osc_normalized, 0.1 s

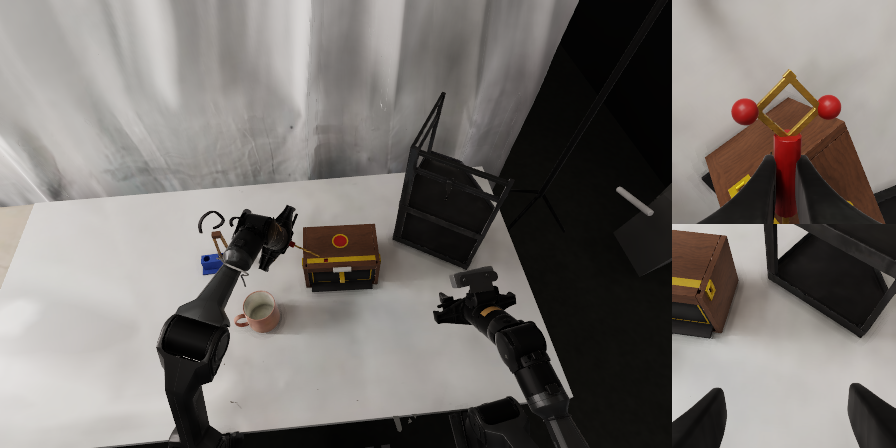R 229 -258 244, 72 9 -69, 15 -99 2, 71. L 448 117 168, 41 -18 -89, 76 -48 44, 14. Camera -121 25 1057, 56 -4 -82, -9 -100 -1

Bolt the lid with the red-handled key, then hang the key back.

[0.000, 0.000, 0.000, 0.000, 0.000, 0.000, -0.44, 0.016, -0.078, 0.016, 0.004, -0.067, -0.093, 1.00]
